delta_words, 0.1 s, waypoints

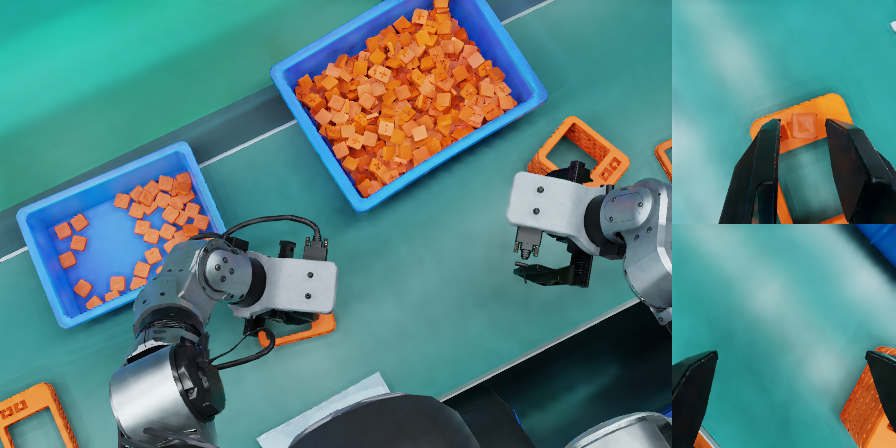R 198 945 187, -45 89 10, 24 1 97, 81. L -25 1002 120, 58 81 -8, -12 -1 -99, 25. Camera 1029, 0 98 20, 100 0 0

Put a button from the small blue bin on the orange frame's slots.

R right 0 tipaway 0 open 1 L left 3 up 24 away 2 cw 7 open 10
